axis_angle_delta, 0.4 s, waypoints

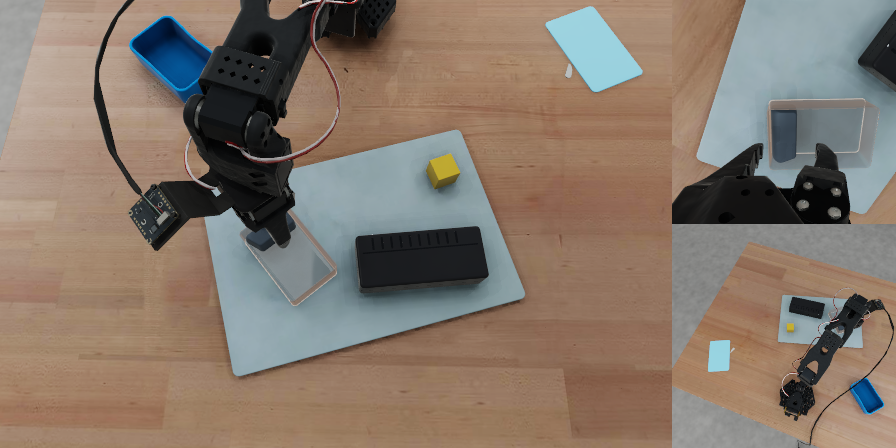R 265 -77 49, 4 -1 -100, 78 63 2, 38. Camera 413 -6 469, -33 -1 -94, -2 100 -1

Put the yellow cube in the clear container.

position: -1.2 2.9 1.9; rotation: 0.00 0.08 1.00 6.5; gripper: 3.9
